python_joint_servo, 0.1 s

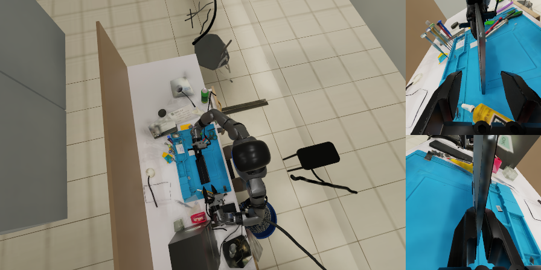R joints -46 -60 85 30 47 -69 39, 219 -88 58, 8 97 -24, 93 2 37, 6. L joints -9 50 -7 -3 -23 -28 -67, 208 80 88, 10 -96 -25, -90 2 -44, 47. Camera 243 95 1121, -7 -30 -95, -97 24 0
right.servo_j([-0.805, -1.040, 1.484, 0.525, 0.824, -1.207, 0.682])
right.gripper.move(0.006)
left.servo_j([-0.157, 0.876, -0.123, -0.055, -0.403, -0.496, -1.172])
left.gripper.move(0.047)

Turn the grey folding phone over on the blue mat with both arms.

right.gripper.move(0.000)
left.servo_j([-0.155, 0.875, -0.132, -0.051, -0.457, -0.439, -1.177])
left.gripper.move(0.048)
